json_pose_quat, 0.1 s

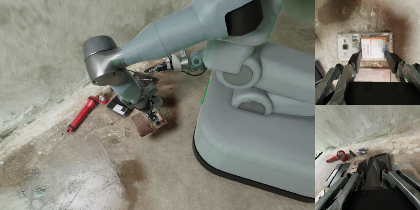R 392 -184 68, 91 25 -33, 9 -89 -44, 21. L 248 83 18, -22 -29 -93, -77 64 -2, 52. Camera 3 780 1019, 20 -61 -77, -95 -32 0
{"right": {"position": [0.392, -0.184, 0.068], "rotation": [0.214, -0.810, 0.089, -0.539], "gripper": 0.021}, "left": {"position": [0.248, 0.083, 0.018], "rotation": [0.166, 0.417, -0.890, 0.087], "gripper": 0.052}}

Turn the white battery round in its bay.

{"right": {"position": [0.391, -0.184, 0.068], "rotation": [0.214, -0.810, 0.089, -0.538], "gripper": 0.022}, "left": {"rotation": [0.166, 0.417, -0.889, 0.087], "gripper": 0.048}}
